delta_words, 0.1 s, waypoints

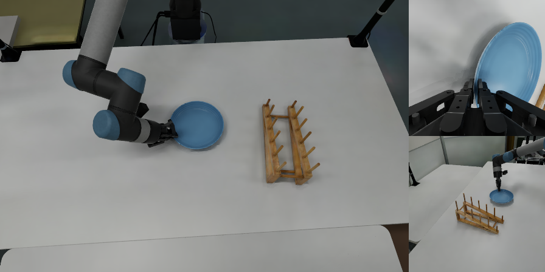R -109 830 388, 51 81 27, 71 -58 41, 5. Camera 864, 1 91 42, 100 -1 0

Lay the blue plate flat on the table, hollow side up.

R down 4 away 2 tipaway 0 close 5
